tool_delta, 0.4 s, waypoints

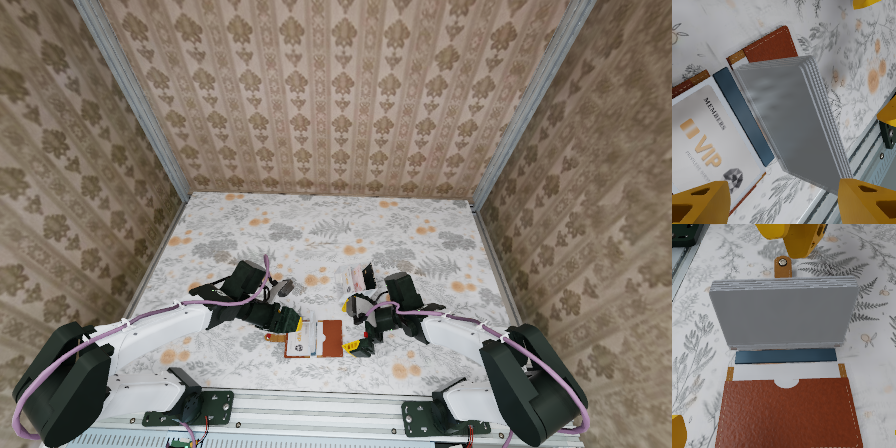R 37 760 296, -88 48 0, 0 1 100, 92. L -103 748 297, 74 68 -2, 63 -70 -34, 47. Camera 837, 1 76 65, 100 -1 0

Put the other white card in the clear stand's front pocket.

R460501521501506499501 L491489498512494539493
